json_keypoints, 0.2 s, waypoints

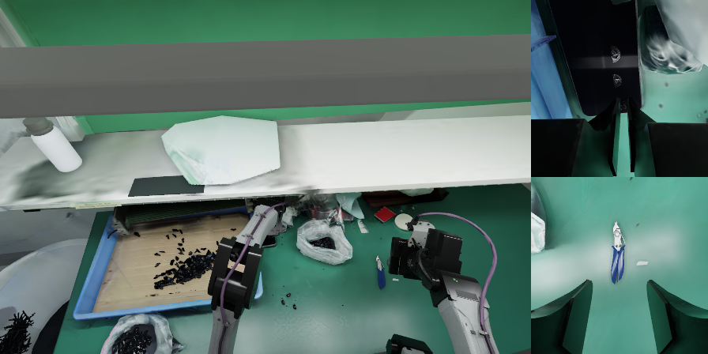R 226 -322 150, 66 -19 -72, -28 -96 0, 57. L 439 38 37, 37 -3 -93, -10 -100 0, 7. Camera -29 120 866, 67 -9 -73, -14 -99 0
{"right": {"points": [146.4, -298.8, 236.7, 236.6, -284.8, 149.9, 215.4, -358.5, 149.9]}, "left": {"points": [393.7, 41.9, 148.1, 437.2, 24.3, 36.8, 439.9, 51.5, 36.9]}}

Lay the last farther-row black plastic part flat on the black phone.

{"right": {"points": [145.7, -298.9, 235.8, 236.4, -284.2, 149.5, 215.1, -358.0, 148.8]}, "left": {"points": [391.6, 41.4, 136.7, 436.5, 28.0, 25.8, 438.4, 47.9, 26.0]}}
